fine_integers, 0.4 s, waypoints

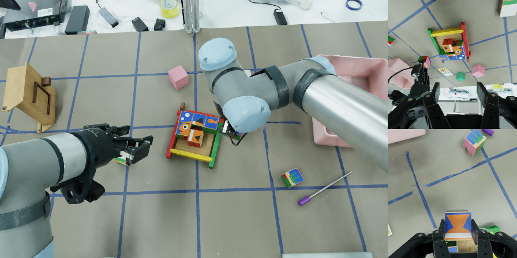R 483 -129 124, -10 -23 -97, -92 40 0, 45. L 395 125 294, 50 -42 -76, 49 86 -15, 65. Camera 177 -20 801, 41 3 -91, -2 -100 -4
48253,-12885,12356,16066,-24433,2114,4529,39450,12532,29351,5645,24067,-4084,6510

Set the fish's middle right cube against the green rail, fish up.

47166,-4378,10950,17720,-23270,2294,577,39446,12526,29348,5643,24066,-4081,6478
